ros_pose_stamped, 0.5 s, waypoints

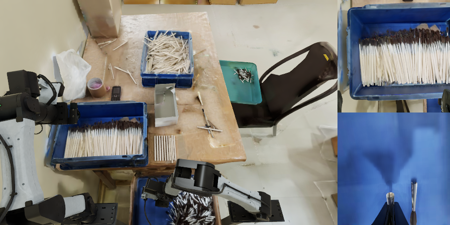R 94 63 -169, 2 23 -97, 100 -9 -1, 5. L 270 376 355, 48 0 -88, 2 -100 1, 98. Camera -112 26 950, 55 -2 -84, -2 -100 1
right_pose: {position: {x: 0.0938, y: 0.0630, z: -0.1685}, orientation: {x: -0.735, y: -0.668, z: -0.085, w: 0.082}}
right_gripper: {position: 0.0048}
left_pose: {position: {x: 0.2703, y: 0.3764, z: 0.3547}, orientation: {x: 0.969, y: 0.010, z: 0.247, w: 0.003}}
left_gripper: {position: 0.0981}

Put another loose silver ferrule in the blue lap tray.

right_pose: {position: {x: 0.0951, y: 0.0659, z: -0.1676}, orientation: {x: -0.734, y: -0.668, z: -0.086, w: 0.085}}
right_gripper: {position: 0.0185}
left_pose: {position: {x: 0.2703, y: 0.3763, z: 0.3548}, orientation: {x: 0.969, y: 0.010, z: 0.247, w: 0.004}}
left_gripper: {position: 0.0982}
